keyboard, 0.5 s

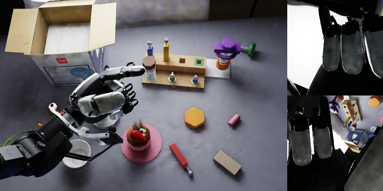R 273 467 214, 0 100 1, 13 1 -99, 93, tips 34 133 69, 38 10 77, 22 73 5, 37 71 -9, 48 71 -25. L -62 491 286, 44 -87 23, 37 41 84, 71, tips 42 -120 73, 42 -24 77, 22 -72 11, 34 -72 -3, 47 -70 -18. Camera 712, -7 88 47, 100 8 0

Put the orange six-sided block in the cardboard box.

L> d26 f6 w6 i16 e7 j9 x7 thumb 0 2 0 index 0 -1 0
